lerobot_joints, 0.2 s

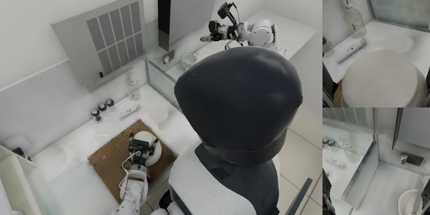R joints -58 -23 121 -101 -1 -13 74, 454 -451 486, 90 37 -24, 38 -93 -1, 120. L joints 86 -40 -50 -129 69 6 2, 353 33 188, 66 -75 0, -73 -65 -21, 115. Camera 19 226 951, 43 -39 -81, -68 -74 0
{"right_j1.pos": -57.7, "right_j2.pos": -22.6, "right_j3.pos": 121.0, "right_j4.pos": -101.0, "right_j5.pos": -0.8, "right_j6.pos": -13.2, "right_j7.pos": 73.6, "right_grip.pos": 100, "left_j1.pos": 85.9, "left_j2.pos": -39.8, "left_j3.pos": -50.0, "left_j4.pos": -129.5, "left_j5.pos": 69.3, "left_j6.pos": 5.7, "left_j7.pos": 1.5, "left_grip.pos": 96}

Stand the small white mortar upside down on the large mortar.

{"right_j1.pos": -57.7, "right_j2.pos": -22.6, "right_j3.pos": 121.0, "right_j4.pos": -101.0, "right_j5.pos": -0.8, "right_j6.pos": -13.2, "right_j7.pos": 73.6, "right_grip.pos": 100, "left_j1.pos": 87.8, "left_j2.pos": -37.6, "left_j3.pos": -50.9, "left_j4.pos": -130.4, "left_j5.pos": 68.6, "left_j6.pos": 6.2, "left_j7.pos": 3.2, "left_grip.pos": 96}
